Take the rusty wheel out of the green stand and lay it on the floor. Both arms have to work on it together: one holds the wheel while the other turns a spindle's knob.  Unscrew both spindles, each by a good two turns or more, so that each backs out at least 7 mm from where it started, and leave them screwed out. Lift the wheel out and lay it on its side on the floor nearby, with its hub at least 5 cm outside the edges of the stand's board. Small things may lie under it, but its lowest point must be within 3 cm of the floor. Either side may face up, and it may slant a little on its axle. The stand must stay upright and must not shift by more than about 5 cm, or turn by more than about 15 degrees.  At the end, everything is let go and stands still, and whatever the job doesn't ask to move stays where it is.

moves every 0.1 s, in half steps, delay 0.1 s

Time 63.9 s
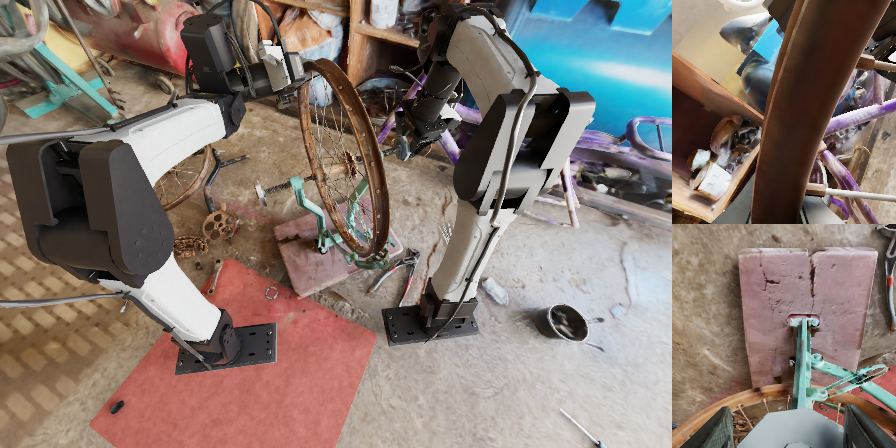C559 R542603362486599504537509408054 L489557373592502540522580444014

R460494500513496523500
R460492504533494532500
R457484510550494538500
R455476512562492545500
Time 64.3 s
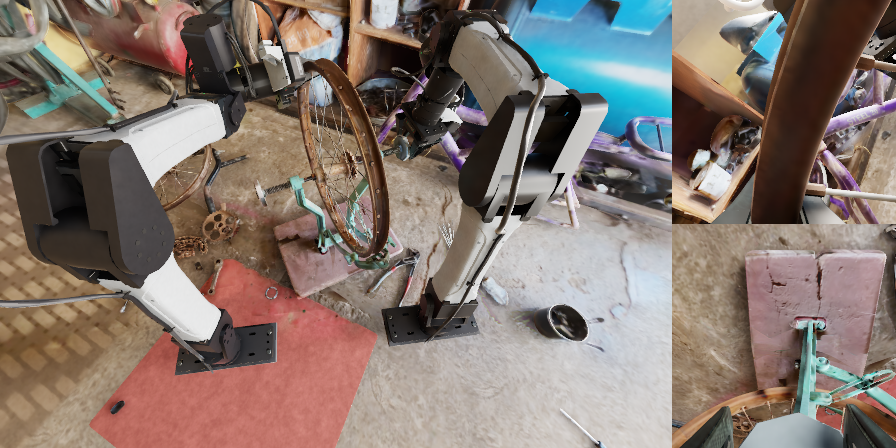C559 R542604362483598514535520409054 L489557373592502540522580444014

R455466516570488547500
R455462514572486548500
R455460514572484546500
R455458510572482544500
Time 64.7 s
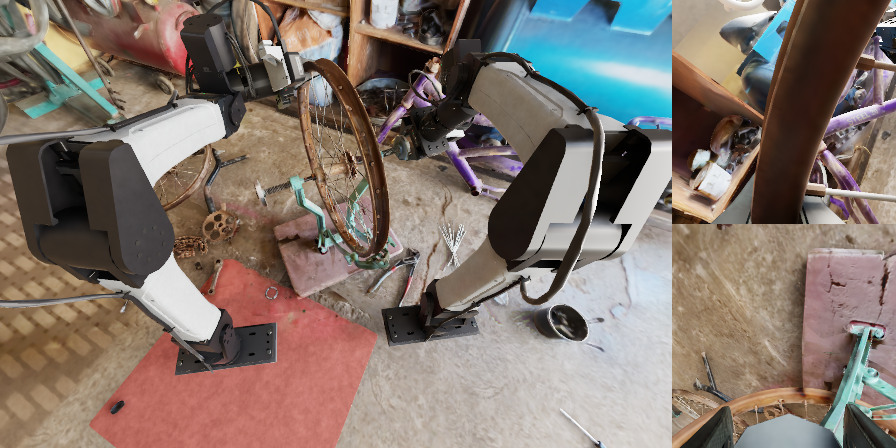C559 R541604364470584545529553420054 L489557373592502540522580444014

R458456508574480542500
R458452506576480542500
R460448502578478540500
R460444498578478538500
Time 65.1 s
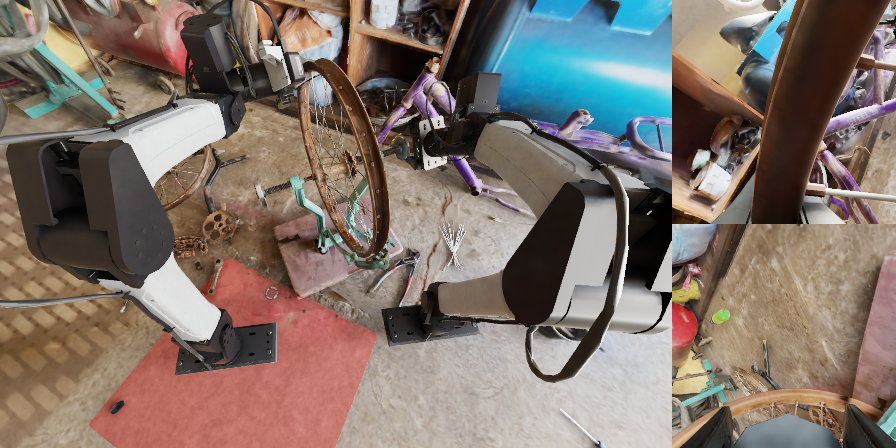C559 R540602366460560569519579442054 L489557373592502540522580444014

R462440494580478536500
R462440490580478534500
R465440484581476532500
R465442478581476528500
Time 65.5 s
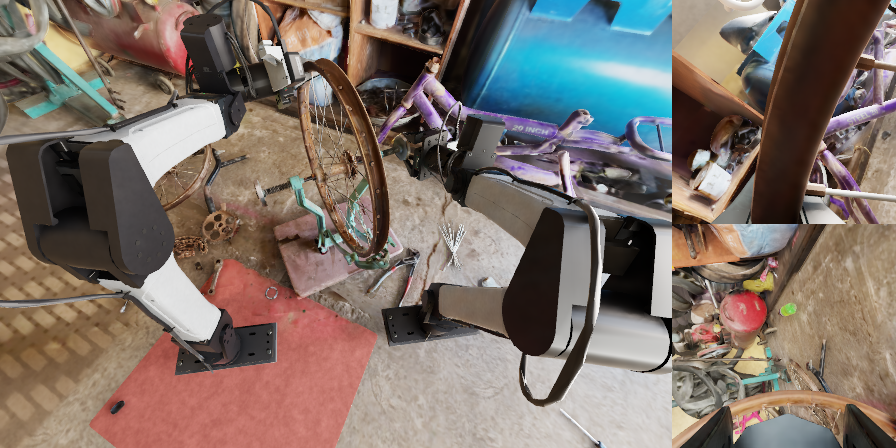C559 R540600368455528585506596472054 L489557373592502540522580444014

R465446474581476526500
R465466476561478519500
R467488476541480512500
R467490474526482503537
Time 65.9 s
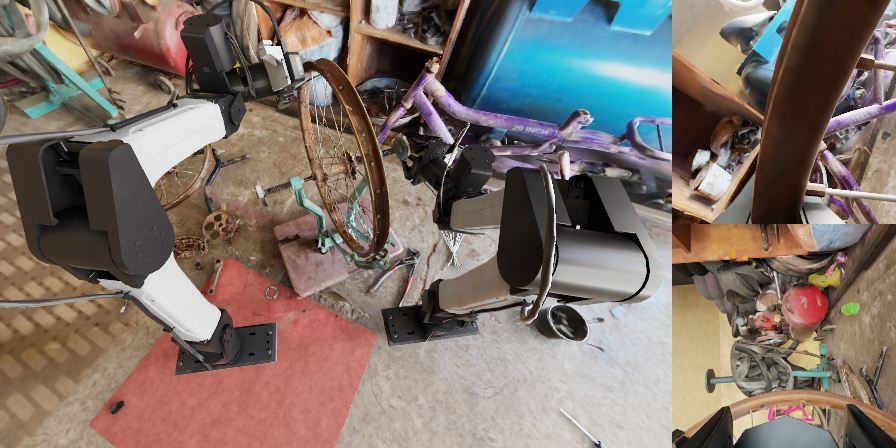C559 R539598369452499588493600498054 L489557373592502540522580444014

R467490472516482499537
R475486477514486497520
R499482488514498497500
R510488492510504496500
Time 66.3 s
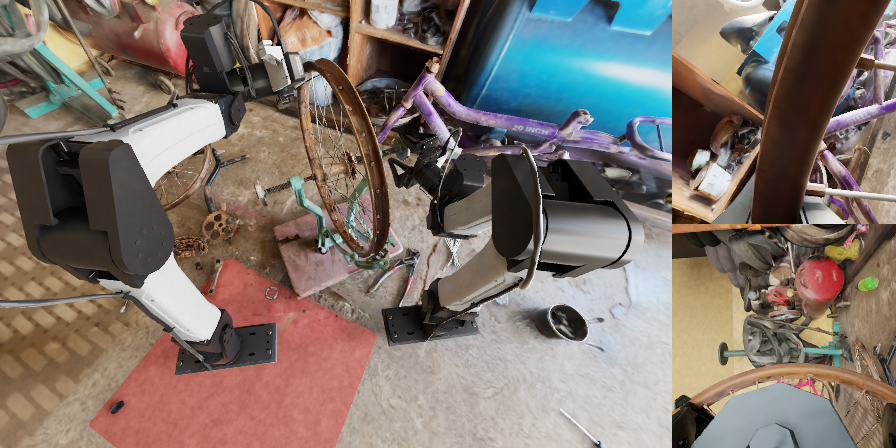C559 R533598366442495581492600500090 L489557373592502540522580444014

R514492495508506496500
R520516499488504491508
R526540503469502486508
R532538504447502475505
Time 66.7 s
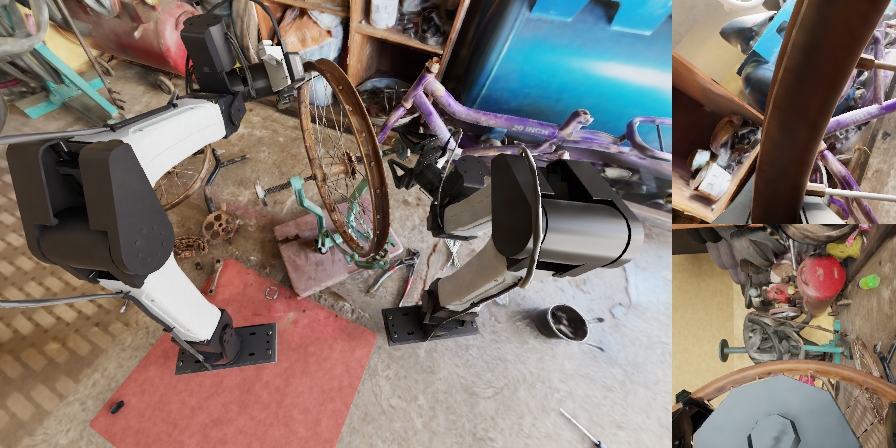C559 R534600365443499582494600496097 L489557373592502540522580444014

R532528502434500467500
R524526491418500462500
R519546477400500459500
R516564463382502458500
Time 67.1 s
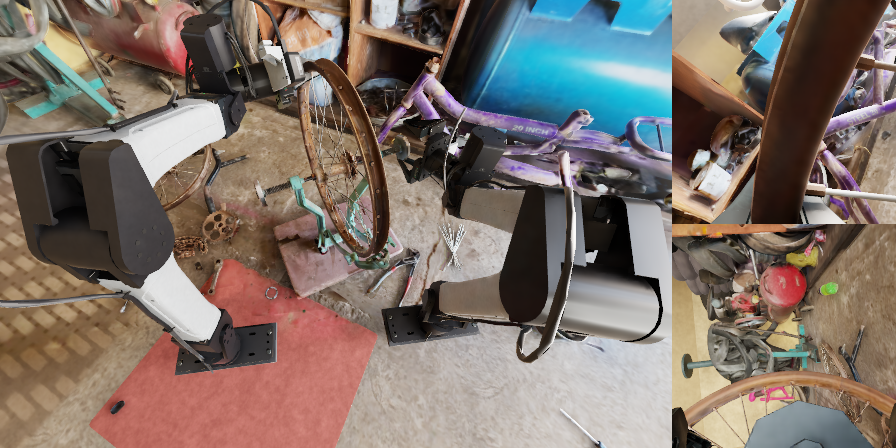C559 R538597368444523580507597477098 L489557373592502540522580444014

R515562449374502454500
R513546441370500450500
R509544434366498447500
R510546424362498445500
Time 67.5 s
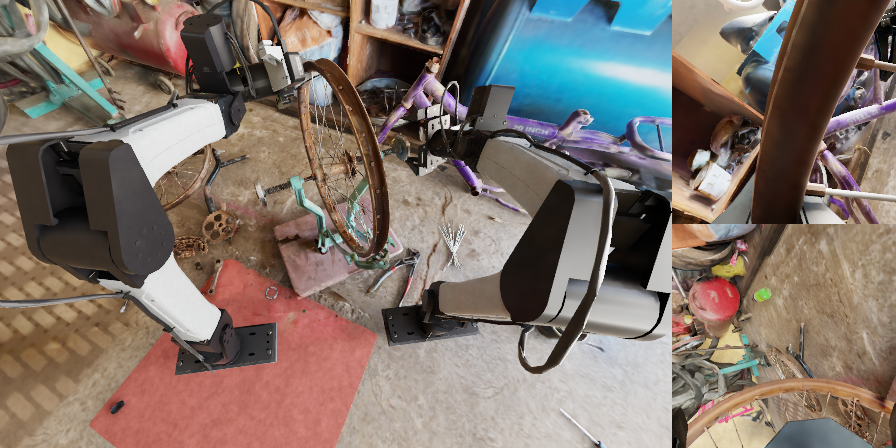C559 R540598370452558566519580443098 L489557373592502540522580444014

R512544414363498443500
R506538410370498446500
R502528408378498448500
R496524416406498459500
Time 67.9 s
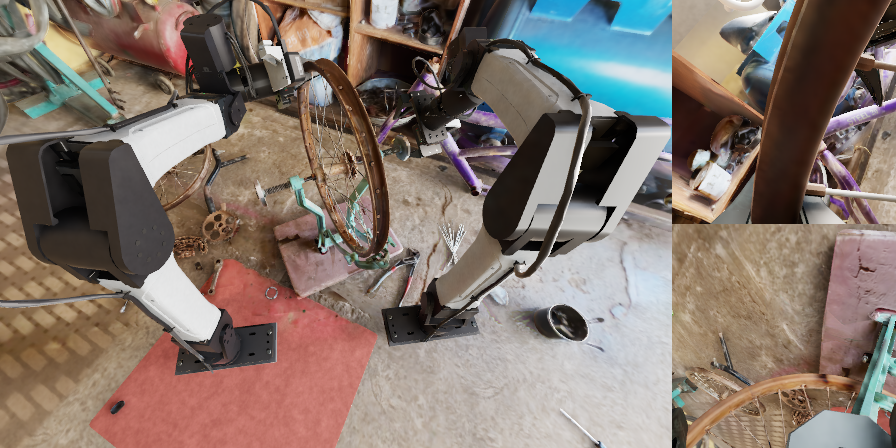C559 R539601369469591527534538414098 L489557373592502540522580444014

R488518421431500473500
R488508425453502486500
R485502431462502494500
R485502435466502500500
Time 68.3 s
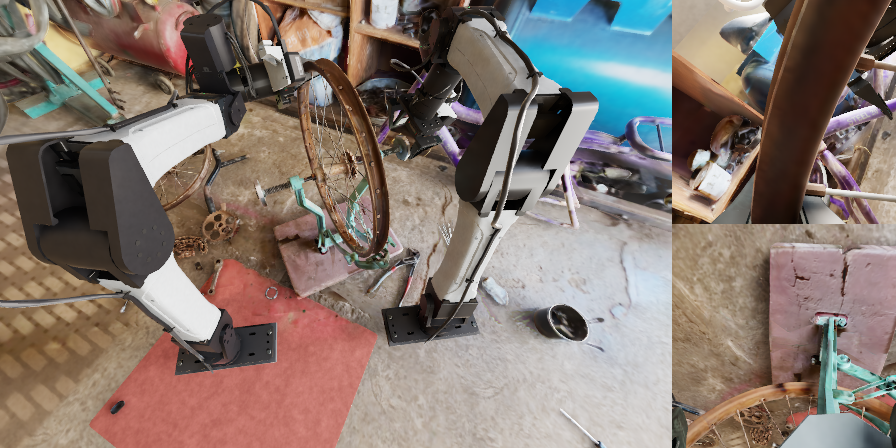C559 R540602367481598511538518409098 L489557373592502540522580444014

R485502441470502503500
R486504451476500503500
R498502464482502499500
R503502472486502497500
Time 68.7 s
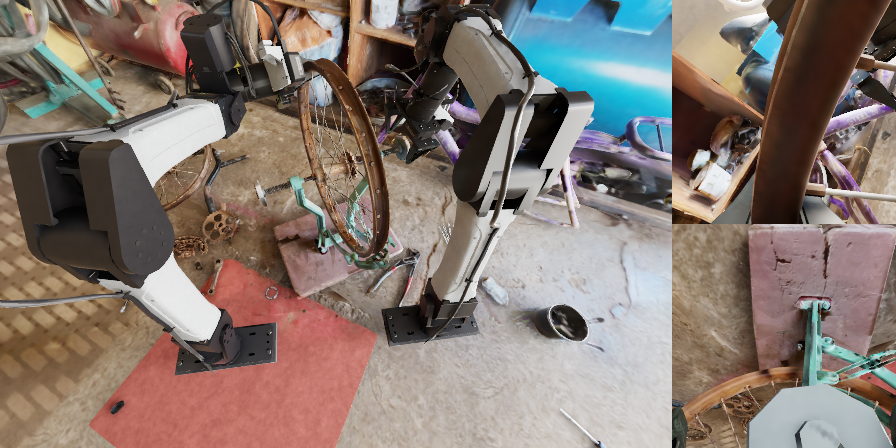C559 R537603362479598503538511408098 L489557373592502540522580444014

R503500480488502497500
R503500488492500498500
R502500494
R502502496
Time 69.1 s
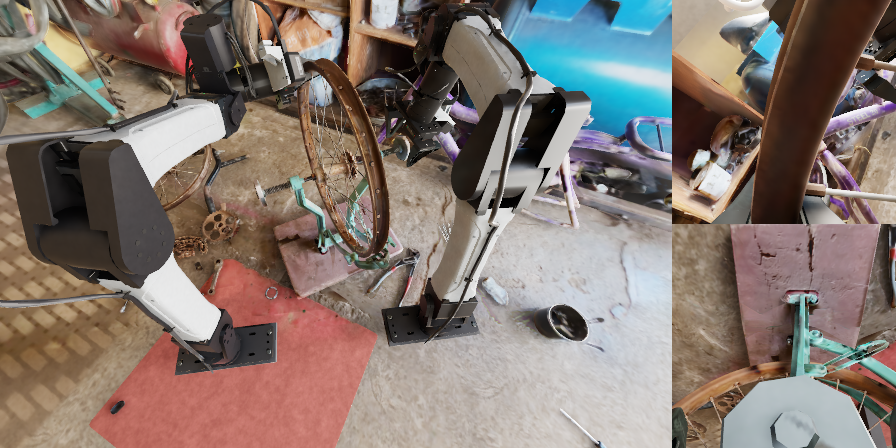C559 R537602359479598499537507407098 L489557373592502540522580444014

hold
hold
hold
R502500500502500498460
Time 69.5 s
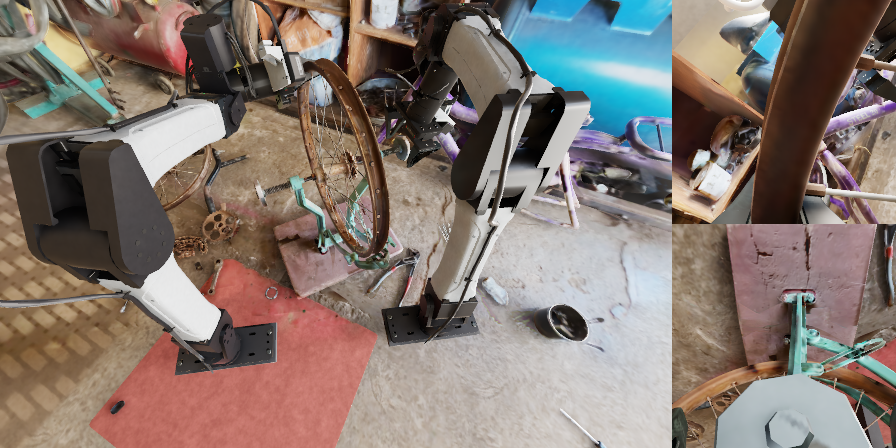C559 R537602359479598498537506407098 L489557373592502540522580444014

R502500500502500500460
R502500500502500500474
R500500502502500500492
R500500502502500500492
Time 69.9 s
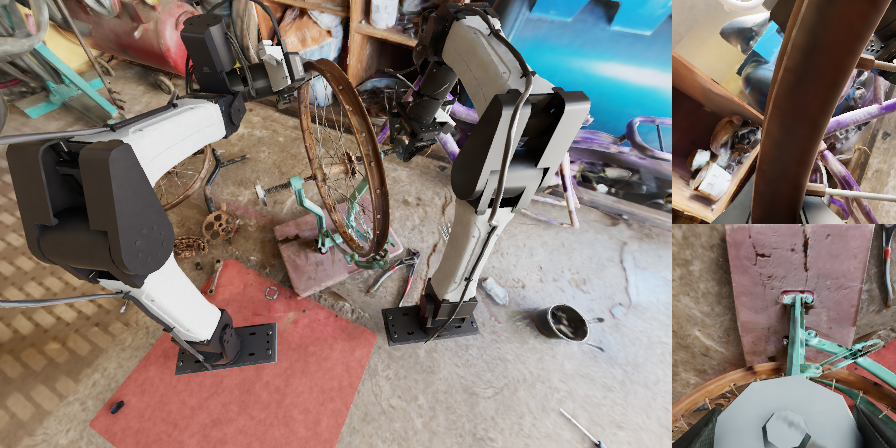C559 R537603359480598498537506407062 L489557373592502540522580444014

R500500502502500500492
R497498514514500505490
R495498524526498509490
R493494530543498518490
R490490536557498525490
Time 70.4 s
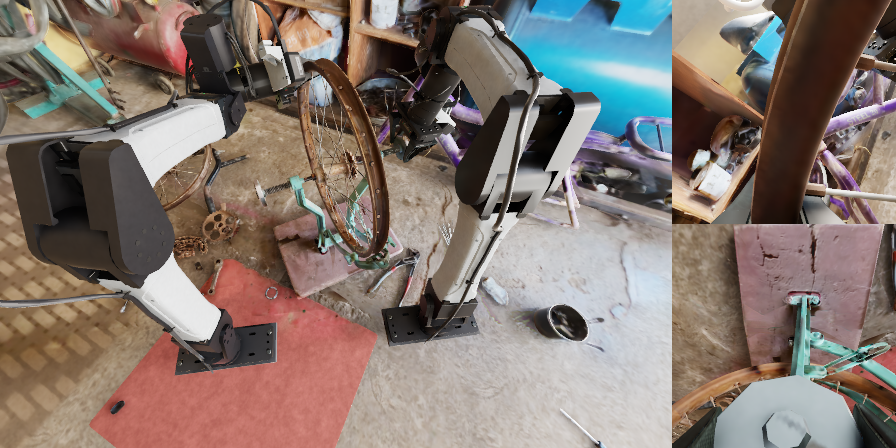C559 R537603359477597506537514408061 L489557373592502540522580444014

R490486536567498529490
R488482537571498529490
R488478535571496529490
R488474533571496529490
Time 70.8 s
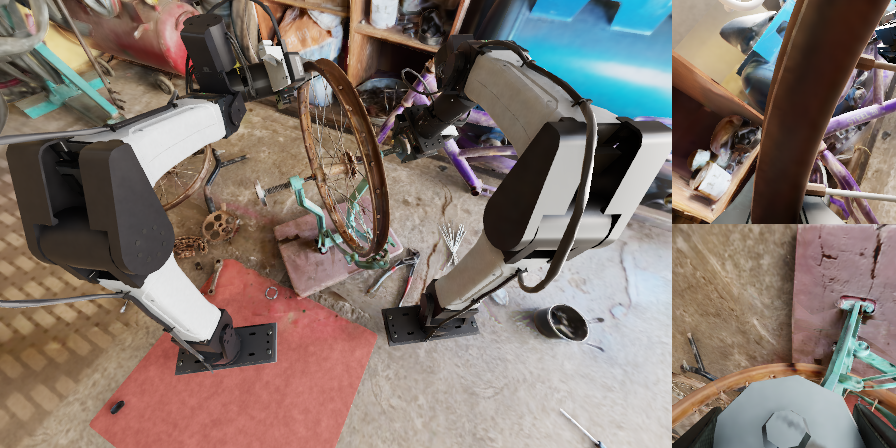C559 R537602361465586536533547418061 L489557373592502540522580444014

R491472530571496531490
R491468528573496532490
R491464526573496532490
R491458524575496532490
